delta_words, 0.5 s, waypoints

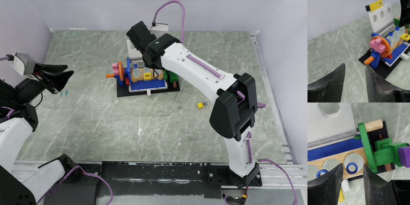R 14 582 427, 13 74 66, 99 -3 -16, 32. L -300 489 333, 62 1 78, 78 0 -62, 32. Camera 720, 0 92 39, 100 0 0

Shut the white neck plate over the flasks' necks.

R left 10 up 38 near 26 tipaway 2 ccw 1 tipleft 1 open 11 L right 0 close 1
